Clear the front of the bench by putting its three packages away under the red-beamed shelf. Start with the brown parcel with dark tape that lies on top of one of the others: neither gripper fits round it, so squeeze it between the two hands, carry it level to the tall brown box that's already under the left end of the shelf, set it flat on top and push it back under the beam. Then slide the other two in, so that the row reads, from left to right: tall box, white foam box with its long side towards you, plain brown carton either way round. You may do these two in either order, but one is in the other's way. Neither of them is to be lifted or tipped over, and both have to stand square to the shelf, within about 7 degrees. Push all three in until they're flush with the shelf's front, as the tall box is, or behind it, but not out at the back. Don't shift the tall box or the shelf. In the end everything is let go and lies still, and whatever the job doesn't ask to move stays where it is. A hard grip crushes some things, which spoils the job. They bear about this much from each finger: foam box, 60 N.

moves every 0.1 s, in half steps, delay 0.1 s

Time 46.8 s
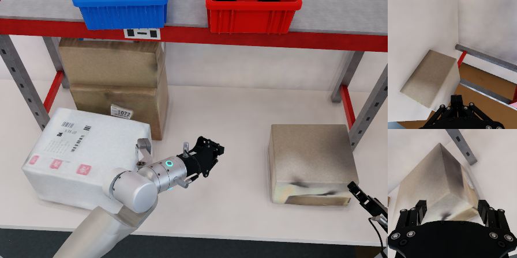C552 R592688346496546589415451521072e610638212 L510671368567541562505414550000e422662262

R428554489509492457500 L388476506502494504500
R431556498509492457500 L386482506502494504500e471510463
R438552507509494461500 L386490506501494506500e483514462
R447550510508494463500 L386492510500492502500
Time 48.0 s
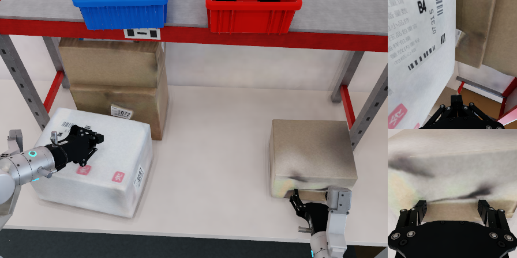C552 R573706362510535593401500510072e593657229 L441667372556545569509413549000e403660250

R508494584500498500500 L382502510500492504500
R508492584 L382500510500492504500
R508492584 L382502508500492504500e488488514
R508492582 L382506508501494506500e494490519
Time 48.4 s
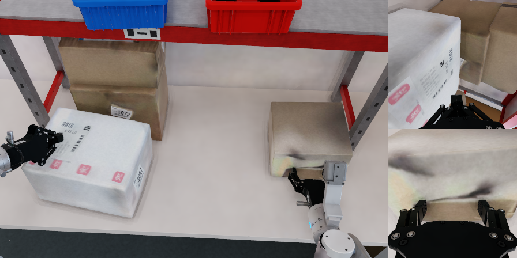C552 R575706376509535593400500509072e588657240 L420668374552547572509414549000e400658250

R508494582 L388518507502492504500
R508494582502498500500 L390530505502492504500
R507492572 L413552498498494504500
R508492564 L433564496498494504500e503498508
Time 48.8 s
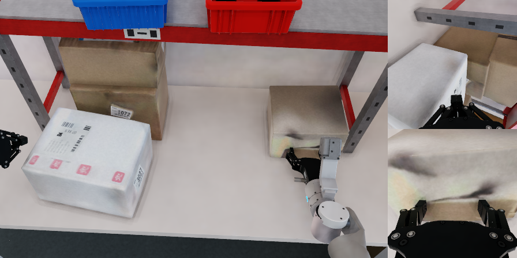C552 R576706391508535593400500508072e580655254 L399673375547547574510413549000e397656252

R506494550 L463564494e512508503
R503492538 L483558494502496498500
R502494520 L493548493
R501494508 L497548490498498500500
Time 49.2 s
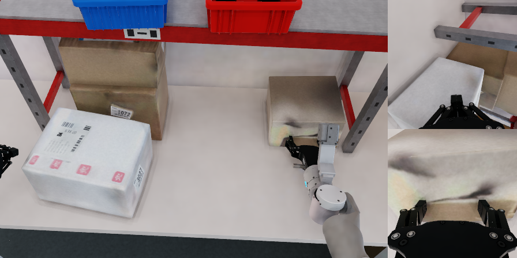C552 R576706400508535593400500508072e574651264 L391686374544548576510413548000e398656252

R500496504 L500526496
R500496502 L504512498
R500496502 L504504498
L502504498
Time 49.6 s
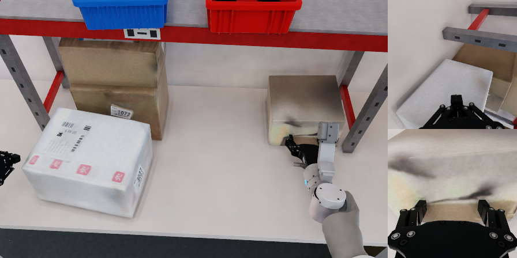C552 R577706400508535593400500508072e573651265 L391689373543548576510413549000e398657252

hold
hold
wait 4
R496500484500500502460
R490500469498500504460
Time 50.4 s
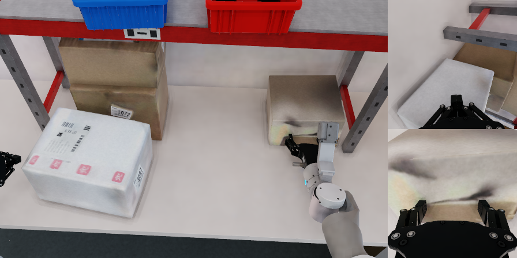C552 R576705400507534594400500508066e573651264 L391689373544548576510413549000e398657251

R459502461492502521460
R429500460488502536460
R402492459487502544471 Le487494492
R400492456486504548488 Le485494492
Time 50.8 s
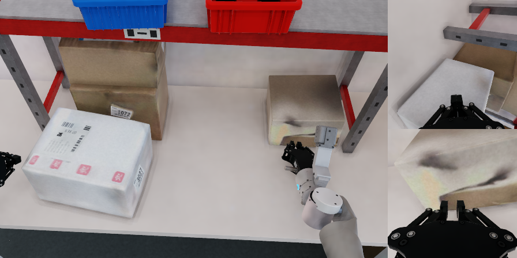C552 R564704392501542591403479511000e576656256 L391689373544548576510413549000e398657251

R396492454486504550500
R392494455486504550500
R392494455486506550500
R394494454486506550500
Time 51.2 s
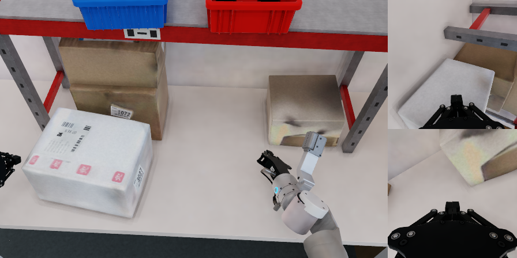C552 R545702384489548587415450517000e572661250 L391690373544548576510414549000e397656251

R394494454484504550500
R396494454484504548500e438530467
R396492454486504548500e436528467 Le489494493
R394494452484504552500 Le489494493
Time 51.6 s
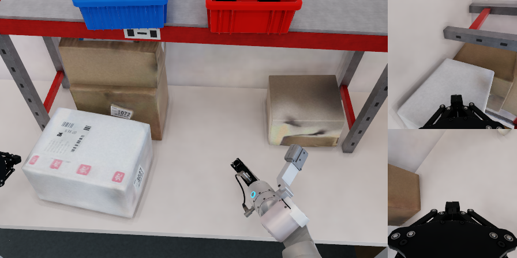C552 R521700375472550582442423527000e560667244 L391689373544548576510413549000e396656250

R398496454484504550500
R398494456486506550500
R398494456486506548500
R400496454484504548500e475508475
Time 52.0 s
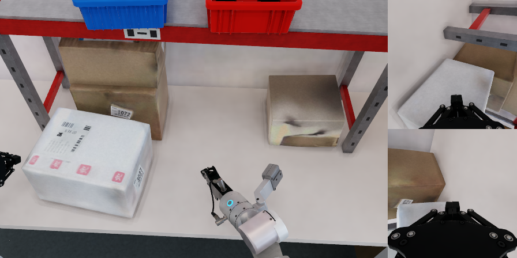C552 R502698367459546579469412536000e551670238 L391689373544548576510413549000e395656250

R410496458485504544500e490504481
R421498461488502536500
R430498468490502531500
R438498473491502527500e493502491
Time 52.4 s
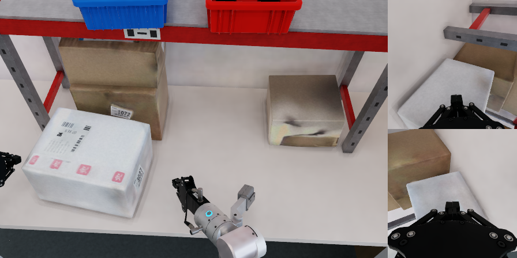C552 R485696360449539576498411545000e546671234 L391690373544548576510414549000e395656250

R457500479492502519500e514502498
R468504482495498511500
R483502490499498506500
R493504495
